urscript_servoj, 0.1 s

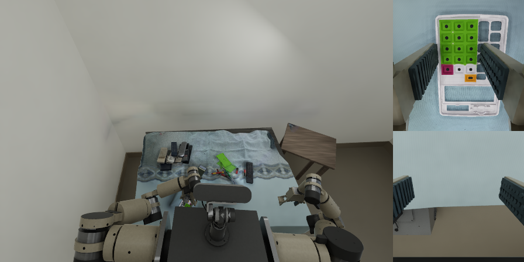R joints 157 -62 53 117 72 -133 -114, 290 -447 118, 0 -1 -100, 2 -100 1, 76. L joints -131 -115 156 -77 -30 118 124, 289 122 23, -20 8 -98, 38 93 0, 41. Camera -123 67 1183, 66 2 -75, 5 -100 2
servoj([2.7342, -1.0858, 0.9257, 2.0452, 1.2552, -2.3126, -1.9838]) # right
rq_move(0) # right
servoj([-2.2910, -2.0100, 2.7238, -1.3420, -0.5196, 2.0511, 2.1584]) # left
rq_move(118) # left

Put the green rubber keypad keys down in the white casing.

servoj([-2.2932, -2.0095, 2.7249, -1.3387, -0.5277, 2.0473, 2.1558]) # left
rq_move(79) # left
